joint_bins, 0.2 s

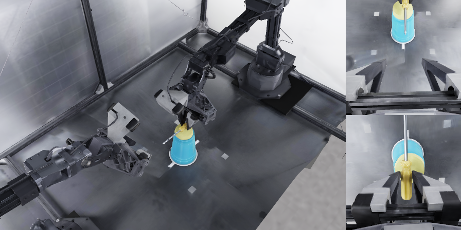R joints 1 14 -5 -1 68 2, -2 7 166, -1 20 -98, 100 -2 -2, 18. L joints -1 -44 53 1 34 -1, 3 181 214, 1 -72 -69, -100 -1 0, 56. Camera -390 471 912, 45 -47 -76, -72 -69 0

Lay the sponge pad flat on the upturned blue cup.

128 129 129 127 127 128 21 128 128 128 128 128 127 255
